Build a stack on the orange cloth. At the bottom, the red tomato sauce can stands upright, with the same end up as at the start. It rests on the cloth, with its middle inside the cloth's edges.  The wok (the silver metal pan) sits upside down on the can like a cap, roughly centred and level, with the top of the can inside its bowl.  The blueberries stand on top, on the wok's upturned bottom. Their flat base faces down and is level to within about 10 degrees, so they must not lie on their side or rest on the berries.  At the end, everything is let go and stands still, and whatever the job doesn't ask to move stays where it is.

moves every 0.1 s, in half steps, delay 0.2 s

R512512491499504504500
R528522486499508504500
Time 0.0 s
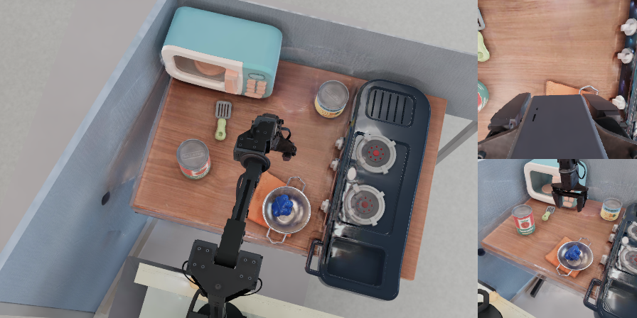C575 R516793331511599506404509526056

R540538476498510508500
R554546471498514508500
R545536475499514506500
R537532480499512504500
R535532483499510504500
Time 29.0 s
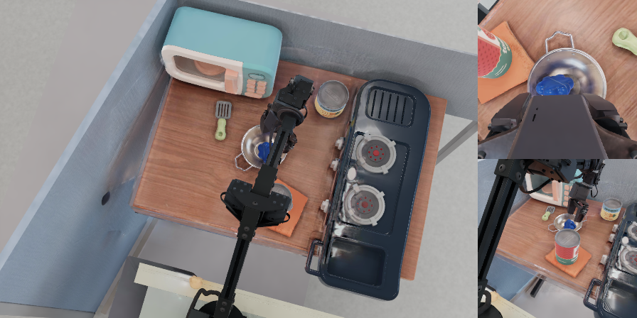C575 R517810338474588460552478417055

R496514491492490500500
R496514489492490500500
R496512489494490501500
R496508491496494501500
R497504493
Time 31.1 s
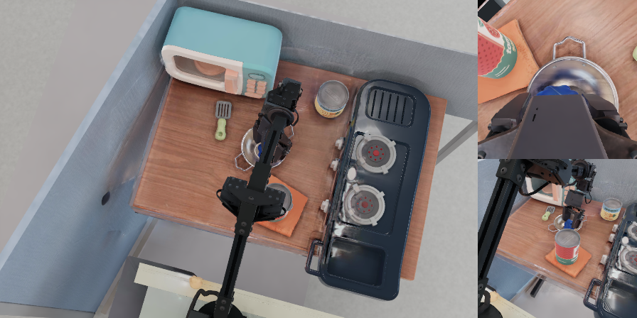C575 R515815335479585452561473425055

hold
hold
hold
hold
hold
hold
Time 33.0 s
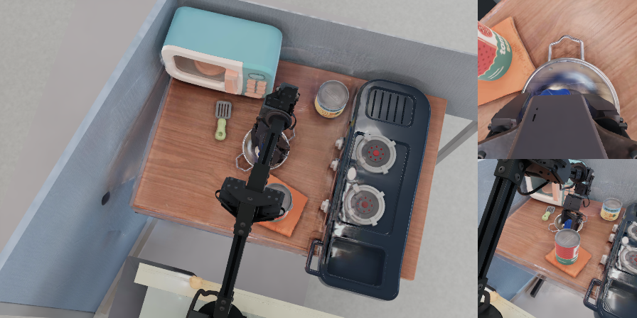C575 R514817334479586453560474425055

R500500500500500500460
R500500500500500500460
R500500500500500500460
hold
hold
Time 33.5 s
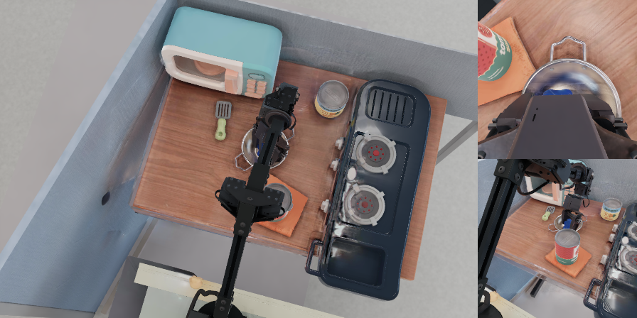C575 R514817334479586453560474425048

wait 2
R503480503505498497490
R505460505507498495490
R500448508515496489490
R494444509520494484490
R480460506527492482490
R468472505530490478490
R461480501530490476490
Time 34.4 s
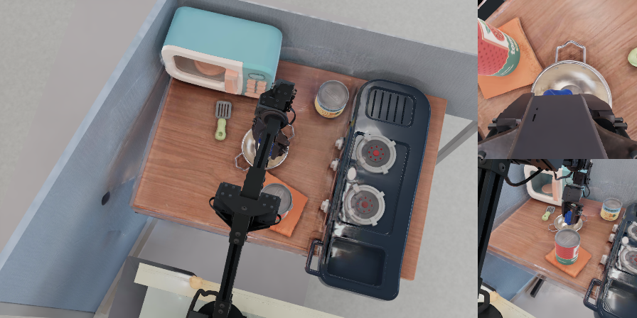C575 R514809336489593465561479424048

R456484504532488477490
R456484504532488477490
R456484502532490477490
R454486502532490477490
R454486502530488476490
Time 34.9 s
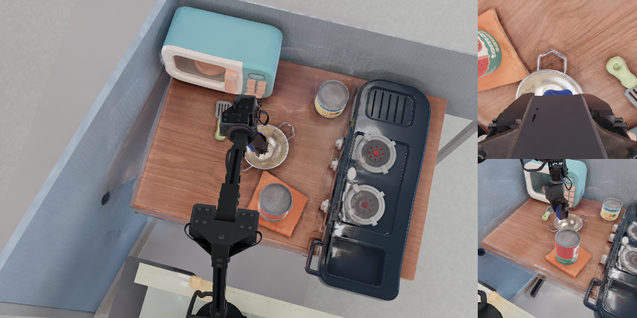C575 R506807337512599491563485423048

R454490502530488476490
R452494501532488477490
R451502501532488477490
R449508501530486478490
R447514500528486478490
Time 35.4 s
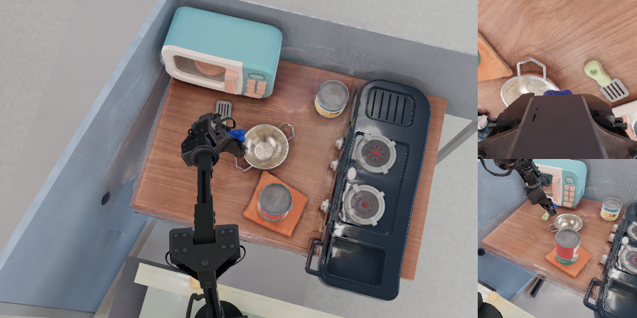C575 R498806339533593517565491424048

R447516500530486476490
R445518500530486476490
R445522498528486478490
R448528496526486477490
R454528496524488475490
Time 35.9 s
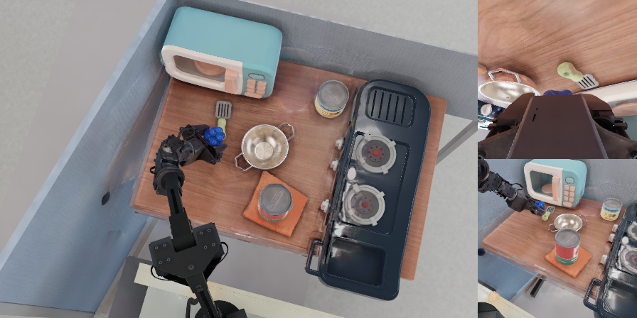C575 R487808341549572549570501429048

R473522494512494482490
R481524496507494487490
R490524498511498488490
R493526496511498488490
R493522496507498489490
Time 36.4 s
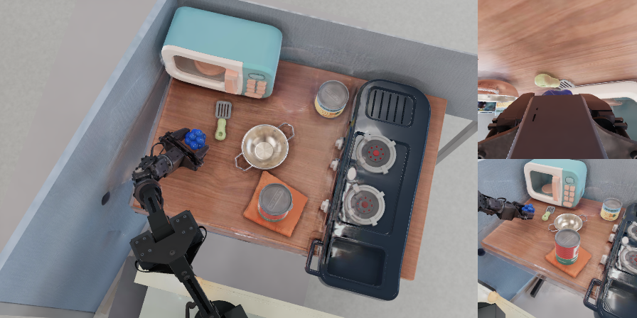C575 R480813341554557562575502434048

R497518497504498493490
R500516498503500495490
R502516498503500495490
R502516498503500495490
R500516498503500495490
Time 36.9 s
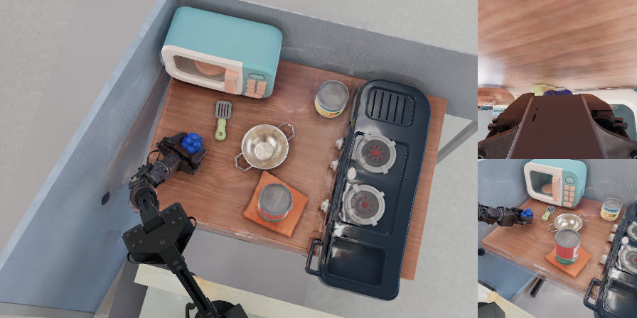C575 R478817341555552566576501435048

R502512498
R502506498
hold
hold
hold
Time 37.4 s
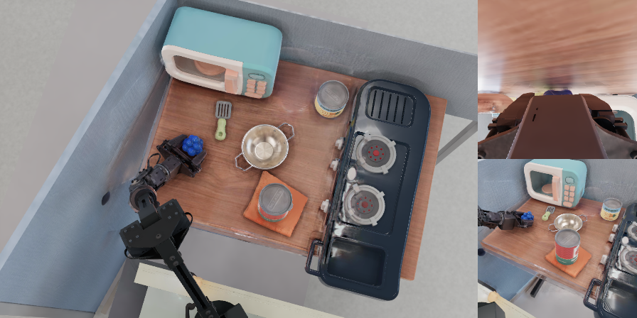C575 R478819341555550566577501436048

R502500500503502497514
R502500502502500498509
R500500502500500500507
hold
hold
hold
